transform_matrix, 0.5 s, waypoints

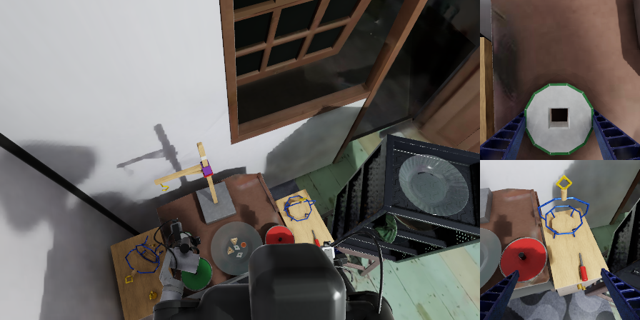R 235 -224 206, 79 11 -61, 13 -99 -1, 103. L 329 318 17, 48 14 -87, 28 -96 0, 76. Camera 48 59 1342, 46 -1 -89, -4 -100 -1
right matrix: 0.603 0.133 0.787 0.235 0.071 -0.991 0.113 -0.224 0.795 -0.013 -0.607 0.206; gripper: 0.103
left matrix: 0.832 0.277 0.481 0.329 0.238 -0.961 0.140 0.318 0.501 -0.002 -0.866 0.017; gripper: 0.076

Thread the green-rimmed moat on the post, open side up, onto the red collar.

left matrix: 0.832 0.276 0.482 0.330 0.238 -0.961 0.140 0.317 0.501 -0.002 -0.865 0.048; gripper: 0.034
